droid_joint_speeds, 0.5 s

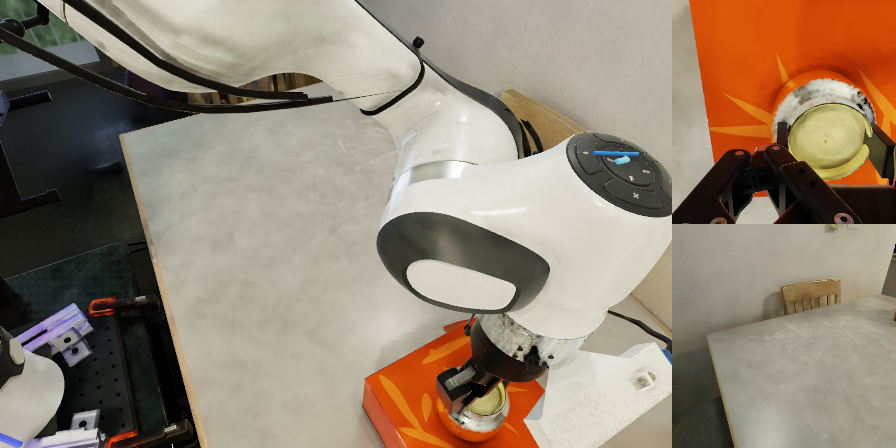R joints -1 27 -32 -108 19 130 -134, 546 -312 161, 0 0 -100, -100 0 0, 58. Camera 310 -411 673, 30 59 -75, 89 -45 0

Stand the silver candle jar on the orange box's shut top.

[0.00, 0.00, 0.00, 0.00, 0.00, 0.00, 0.00, 0.79]
